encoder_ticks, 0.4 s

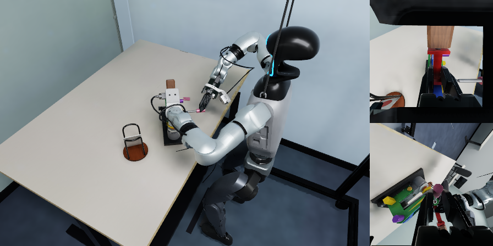R joints -108 -61 110 -21 -32 -19 -2, 227 41 143, 5 79 -61, -44 57 70, 16. L joints -52 80 -46 -17 -74 21 -17, 328 104 164, 56 -69 -45, -78 -62 -2, 14. Camera -94 711 843, 35 -59 -73, -86 -52 1
819,1354,3297,1811,1683,1829,2022,16,1458,2958,1527,1858,1209,2287,1855,14

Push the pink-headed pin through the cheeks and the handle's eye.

822,1350,3295,1809,1668,1839,2014,0,1462,2966,1531,1841,1193,2291,1884,0
